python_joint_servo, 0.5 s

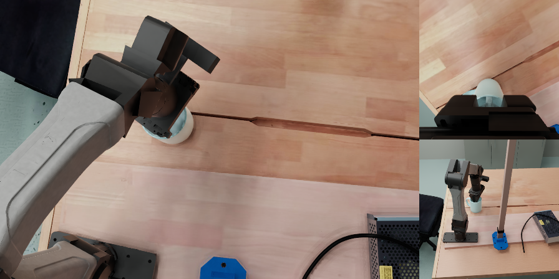R joints -15 93 61 -48 2 10, 262 -72 72, 15 -8 -99, -43 -90 1, 12. Camera 190 -236 744, 9 12 -99, 19 -98 -10
arm.servo_j([-0.268, 1.627, 1.066, -0.845, 0.042, 0.172])
arm.gripper.move(0.012)

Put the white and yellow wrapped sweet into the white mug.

arm.servo_j([-0.272, 1.614, 1.100, -0.894, 0.035, 0.169])
arm.gripper.move(0.025)
